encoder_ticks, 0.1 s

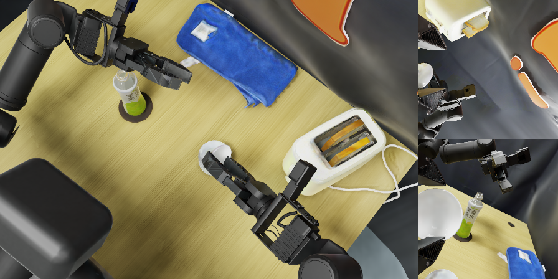R joints -15 -58 16 -116 -114 57 4, 369 -60 266, 15 93 -34, 44 -37 -82, 73. L joints -18 29 8 -108 72 76 -40, 436 98 338, 22 -98 0, -66 -15 74, 56. Camera 161 -218 1197, 23 21 -95, 66 -75 0
1875,1394,2229,729,753,2693,2095,73,1846,2381,2140,822,2868,2913,1588,56

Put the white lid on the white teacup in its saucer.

1848,1442,2241,760,743,2681,2121,62,1845,2364,2121,833,2889,2910,1574,55
